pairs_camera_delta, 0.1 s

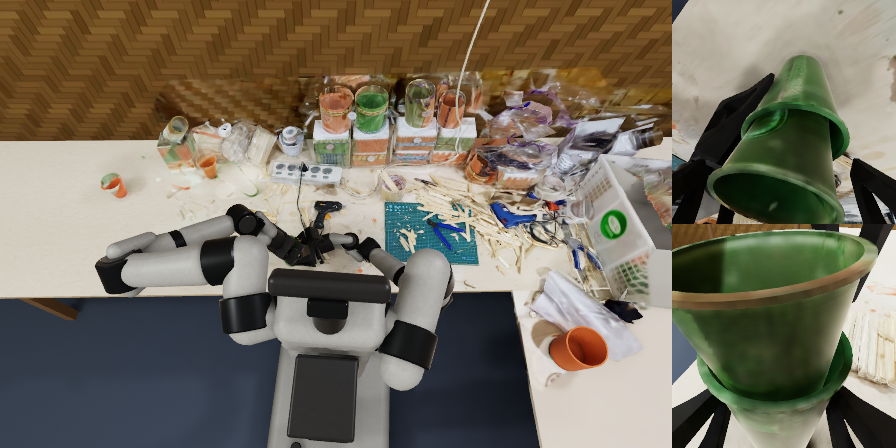R -140 98 1262, -94 33 2, -28 -85 45, 57. L -140 72 1200, 31 29 90, -76 -50 42, 89. Camera 1207, 0 -47 -88

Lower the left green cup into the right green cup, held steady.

R: position x=+0 y=+0 z=+0 grip=+32 | L: position x=-1 y=-1 z=-5 rotation rx=+0.2 ry=-0.1 rz=+0.1 grip=+1
